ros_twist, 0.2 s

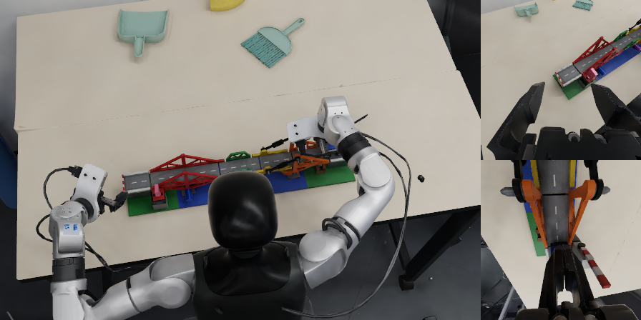R 345 -213 104, 11 3 -99, 99 4 11, 0. L 255 273 155, 70 -40 -60, -50 -87 0, 69. Camera -355 48 1332, 48 -5 -87, -10 -100 0

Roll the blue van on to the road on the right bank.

right_twist: {linear: {x: 0.003, y: -0.032, z: 0.001}, angular: {x: -0.04, y: 0.03, z: -0.01}}
right_gripper: {position: 0.000}
left_twist: {linear: {x: 0.000, y: 0.000, z: 0.000}, angular: {x: 0.00, y: 0.00, z: 0.00}}
left_gripper: {position: 0.070}
